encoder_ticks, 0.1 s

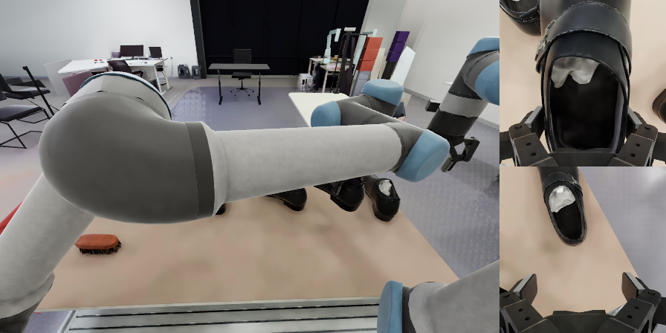R joints -211 -99 112 -102 -90 -1, 425 -503 253, 0 0 -100, -50 -87 0, 85. L joints -249 -44 51 -101 -88 -92, 425 -302 174, 7 -5 -100, 39 -92 8, 72. Camera -21 10 573, 81 -3 -59, -3 -100 1
-352,921,3317,884,1024,2038,85,-784,1545,2630,895,1052,998,72

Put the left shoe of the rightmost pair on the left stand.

-352,921,3317,884,1024,2038,85,-753,1504,2635,926,1049,1028,32
